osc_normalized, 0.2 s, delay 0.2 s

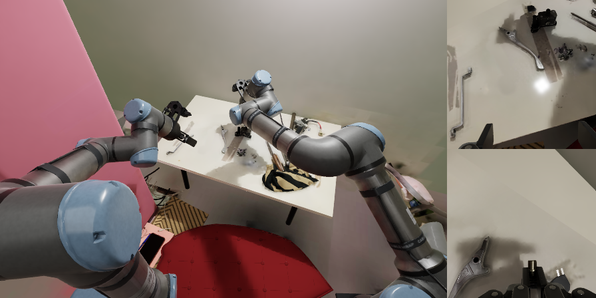R 889 3 103, 36 28 -89, 61 -79 0, 11. L 572 222 223, 45 -32 -84, -57 -82 0, 87. Camera -103 42 911, 67 3 -74, 3 -100 -2

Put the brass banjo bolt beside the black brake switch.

[-0.005, 0.000, -0.146, -0.006, 0.001, -0.001, 1.00, 0.000, 0.000, 0.000, 0.000, 0.000, 0.000, -1.00]
